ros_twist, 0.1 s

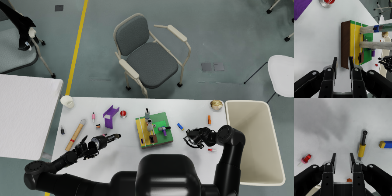R 333 -255 66, 16 -19 -97, 75 66 -1, 30. L 308 225 143, 43 -58 -69, 20 -68 70, 24. Camera 28 29 1372, 41 3 -91, 6 -100 0

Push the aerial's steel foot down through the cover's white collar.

right_twist: {linear: {x: 0.006, y: 0.011, z: -0.007}, angular: {x: 0.00, y: 0.00, z: 0.00}}
right_gripper: {position: 0.030}
left_twist: {linear: {x: 0.000, y: 0.000, z: 0.000}, angular: {x: 0.00, y: 0.00, z: 0.00}}
left_gripper: {position: 0.024}
